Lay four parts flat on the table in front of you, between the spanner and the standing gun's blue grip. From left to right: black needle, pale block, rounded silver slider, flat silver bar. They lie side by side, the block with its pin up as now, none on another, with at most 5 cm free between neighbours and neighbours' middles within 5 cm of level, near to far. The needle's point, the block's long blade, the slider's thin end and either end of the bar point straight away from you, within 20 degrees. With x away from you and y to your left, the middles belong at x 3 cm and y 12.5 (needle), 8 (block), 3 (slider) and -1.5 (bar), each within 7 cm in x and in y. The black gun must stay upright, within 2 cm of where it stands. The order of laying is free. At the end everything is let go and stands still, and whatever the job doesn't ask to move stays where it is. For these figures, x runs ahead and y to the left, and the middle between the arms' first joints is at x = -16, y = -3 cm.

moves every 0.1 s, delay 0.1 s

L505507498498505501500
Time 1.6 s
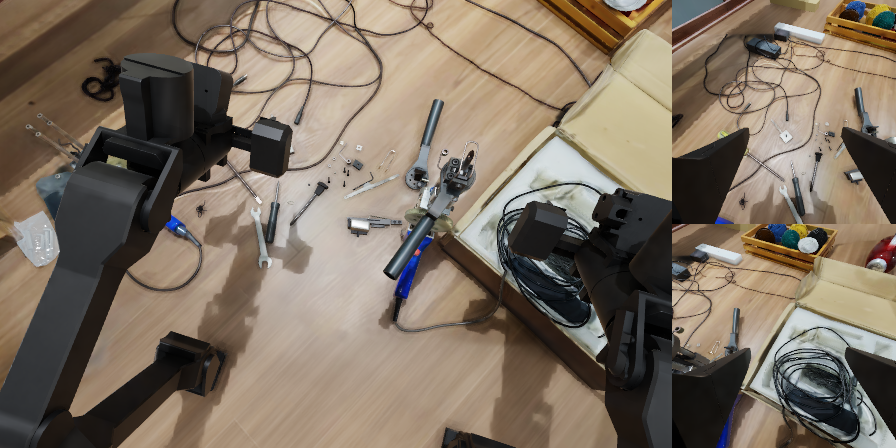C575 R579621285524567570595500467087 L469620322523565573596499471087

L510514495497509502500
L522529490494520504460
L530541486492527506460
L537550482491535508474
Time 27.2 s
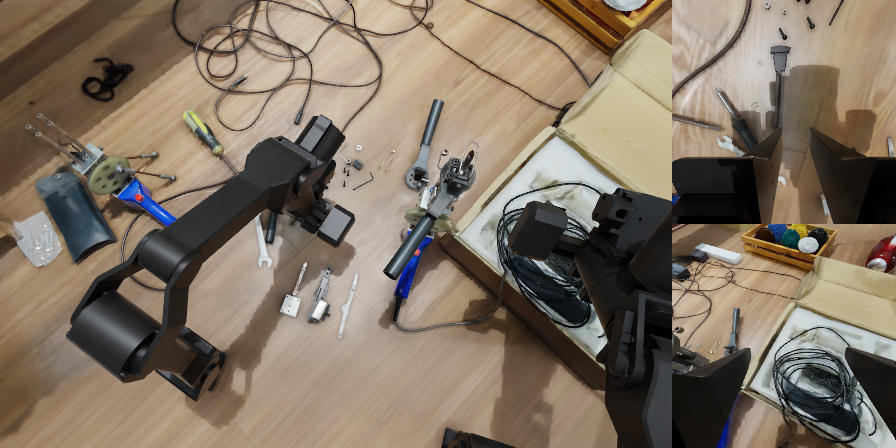C575 R579621285524567570595500467087 L486678306503600505583501445023

L506502528498505502500
L503501513498503501500
L501500505
hold
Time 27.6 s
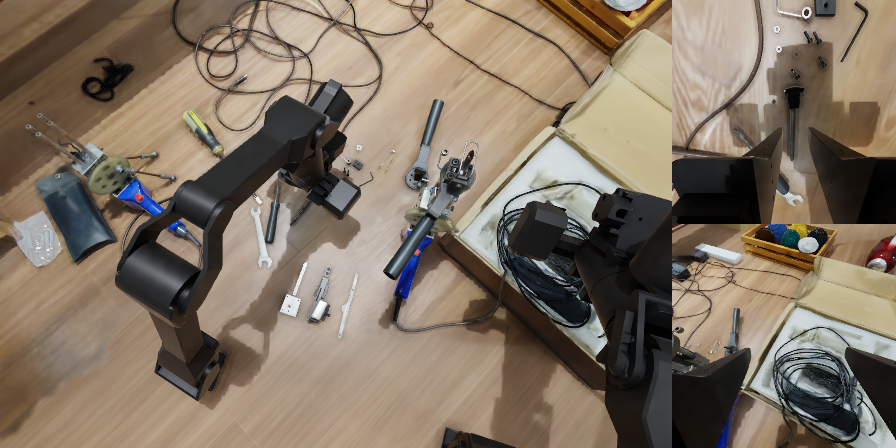C575 R579621285524567570595500467087 L488680315500600501580501440023

hold
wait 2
L500503500
L500506499
L500513500
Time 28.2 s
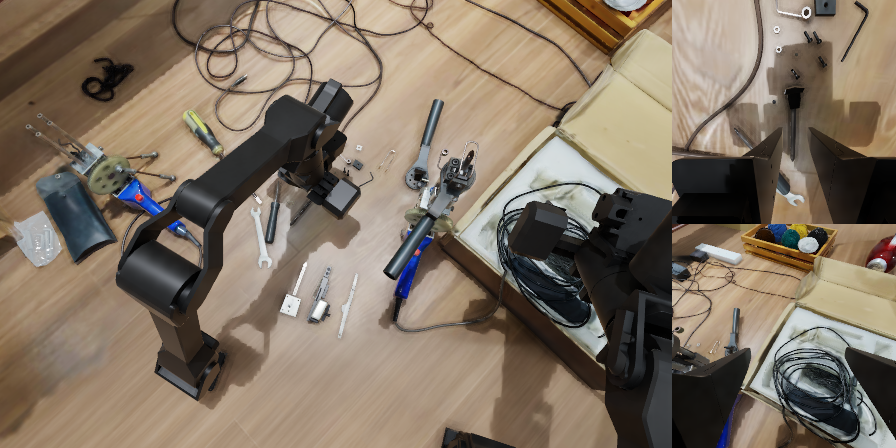C575 R579621285524567570595500467087 L488680315500600501580501439023

L500518500
L500520500
L500519500
L500515500
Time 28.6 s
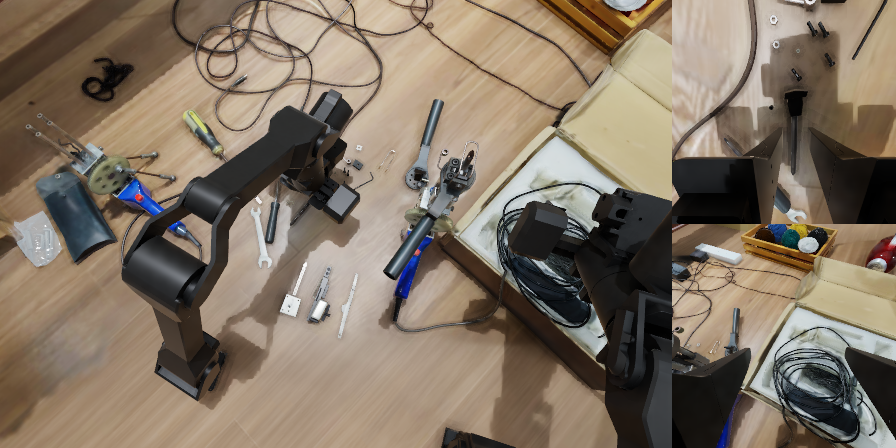C575 R579621285524567570595500467087 L488687315500600501579501439023

L500511500
L499505500
L499502500
L500501500501500500477
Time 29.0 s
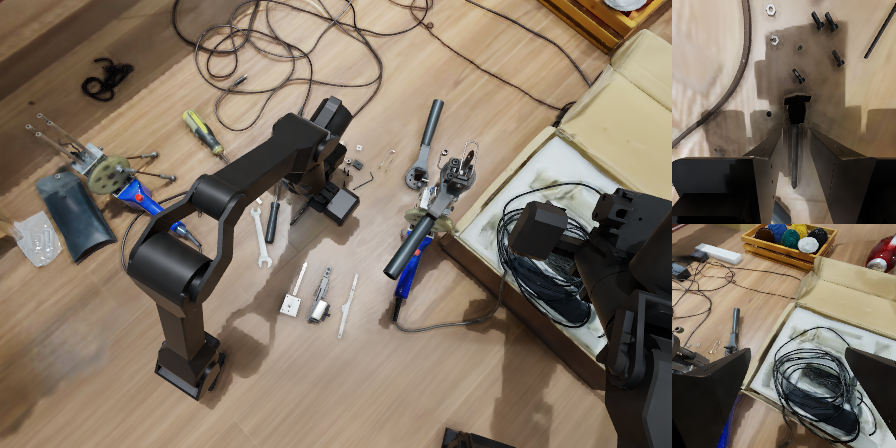C575 R579621285524567570595500467087 L489690315500600501579501439023

L500500500501500500477
L500500500500501500490
hold
hold
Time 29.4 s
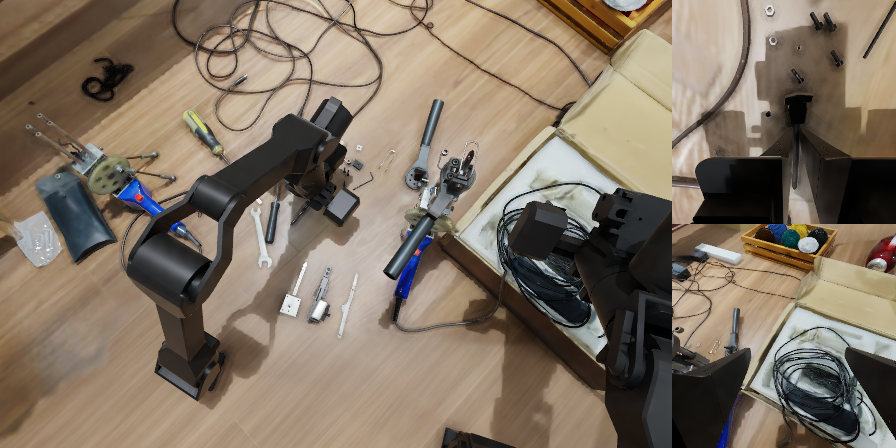C575 R579621285524567570595500467087 L489690315500600502579501439005

hold
L500491500
L499481499
L500475500
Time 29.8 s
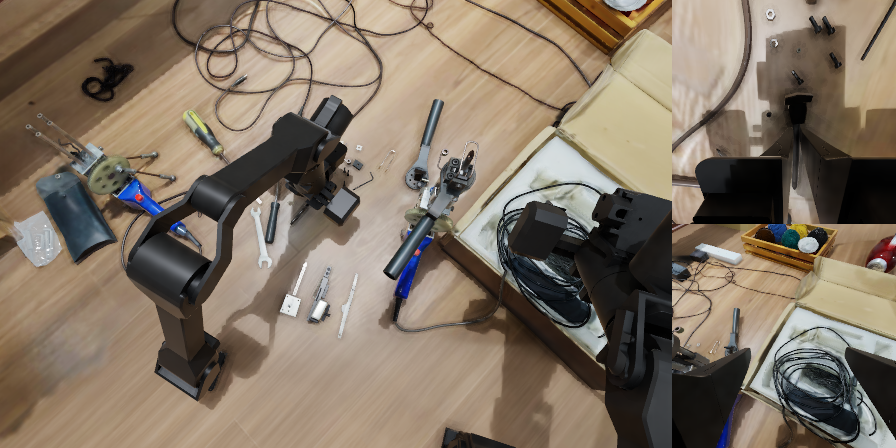C575 R579621285524567570595500467087 L489688315500600502579501439005

L499476499
L500486500
L500494500
hold
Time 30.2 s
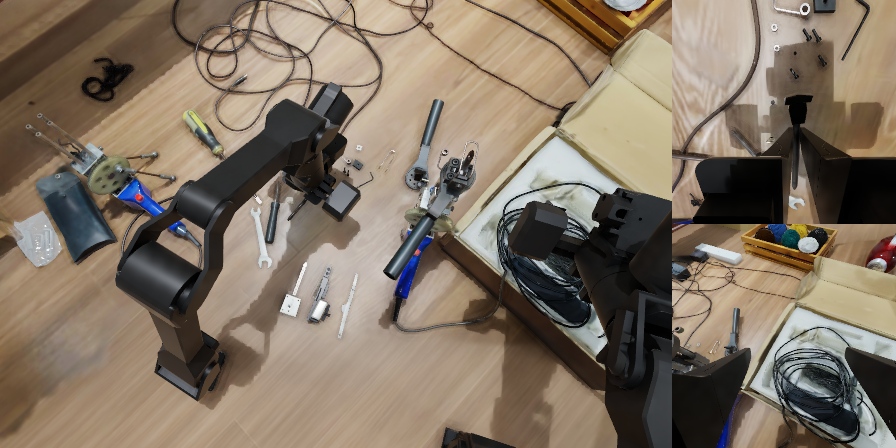C575 R579621285524567570595500467087 L488681315500600502579501439005

hold
L499498497500506500496
L497496493500512501496
L494493485501525501496
L492492480501535501496
